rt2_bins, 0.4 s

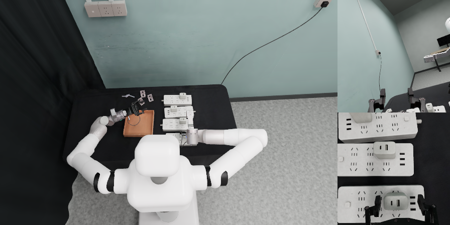R 363 -178 95, 50 -2 -86, -4 -100 0, 69. L 485 102 259, 19 -92 33, -90 -30 -32, 43. Camera -197 -34 1317, 51 -2 -86, -5 -100 -1

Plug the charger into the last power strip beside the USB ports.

0 131 117 160 128 128 128 2 128 128 128 128 128 128 94
